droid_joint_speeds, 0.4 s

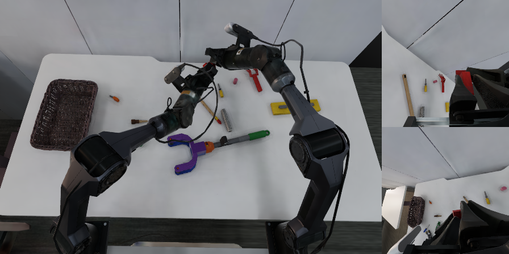R joints 17 117 -107 23 43 10, 527 -88 256, 53 48 -70, 8 -85 -53, 9. L joints -43 121 -82 -41 -30 -27, 493 -56 246, 90 -39 -20, -4 -53 85, 33. Camera -9 15 903, 41 -3 -91, -1 -100 3

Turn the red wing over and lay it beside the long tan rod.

[0.00, 0.00, 0.00, 0.00, 0.00, 0.00, 1.00, -0.05, -0.18, 0.29, 0.03, -0.11, -0.07, 0.67]
